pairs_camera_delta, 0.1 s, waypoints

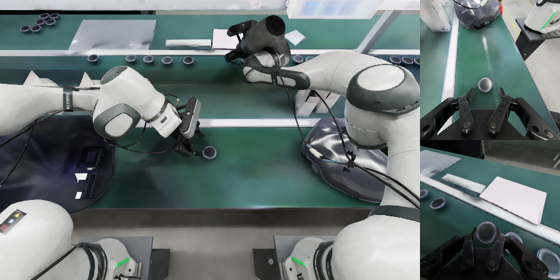R 113 -406 962, -28 -11 95, 89 -39 22, 53. L -35 19 687, 54 49 68, -18 86 -47, 70. Camera 704, 0 -46 -89

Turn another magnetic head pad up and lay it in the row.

R: position x=-14 y=-12 z=-9 rotation rx=+1.4 ry=-0.9 rz=-1.0 grip=-41 | L: position x=+1 y=-1 z=+9 rotation rx=+0.8 ry=-0.6 rz=-0.6
